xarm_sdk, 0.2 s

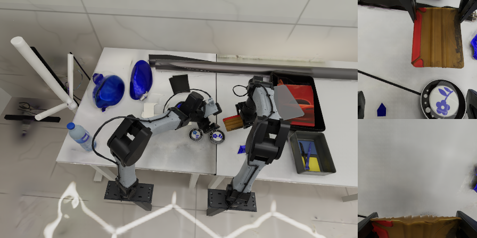R 354 -279 100, -1 0 -100, -96 -29 1, 72. L 340 -133 125, 29 -77 -57, -94 -35 0, 93. Camera -137 0 931, 50 3 -87, 8 -100 0
right.set_servo_cartesian([354.4, -279.2, 99.8, 179.5, 0.2, -73.4])
right.set_gripper_position(626)
left.set_servo_cartesian([339.7, -132.8, 125.2, -179.6, -54.9, -70.1])
left.set_gripper_position(807)

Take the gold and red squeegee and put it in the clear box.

right.set_servo_cartesian([342.1, -319.2, 114.3, 180.5, -1.6, -75.2])
right.set_gripper_position(534)
left.set_servo_cartesian([331.6, -117.2, 134.5, -179.4, -55.1, -70.9])
